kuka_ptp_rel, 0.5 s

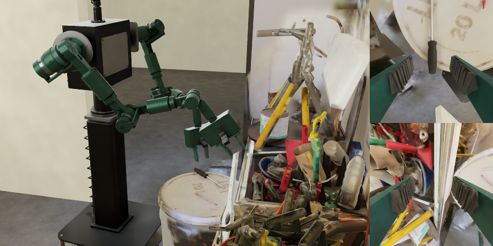R joints -55 102 99 -72 -9 68 90, 651 -124 108, 58 19 -79, -79 -11 -60, 58. L joints 59 99 -58 -62 -6 83 -13, 406 168 -92, 16 -9 -98, -58 -82 -2, 57. Camera 984 -1681 803, -32 88 -34, 94 34 0

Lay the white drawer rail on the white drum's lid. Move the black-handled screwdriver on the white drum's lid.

R: PTP_REL {A1 0.45, A2 -0.25, A3 0.07, A4 4.58, A5 -0.45, A6 -4.01, A7 0.69}
R: GRIP(69.1)
L: PTP_REL {A1 1.02, A2 0.13, A3 0.58, A4 1.21, A5 1.05, A6 -3.06, A7 -0.47}
L: GRIP(55.9)
